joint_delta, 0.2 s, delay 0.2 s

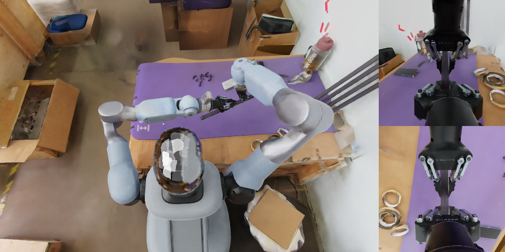R joints -81 -64 43 100 47 -10 -59, 479 -326 195, 17 -22 -96, 96 26 10, 21. L joints -29 -72 64 -99 -84 19 -8, 471 -293 185, 29 -88 -38, -96 -27 -10, 21. Camera -147 -27 1111, 46 -1 -89, -4 -100 -1

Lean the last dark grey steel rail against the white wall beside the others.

R500500499501499499500479 L499500499503498502503526
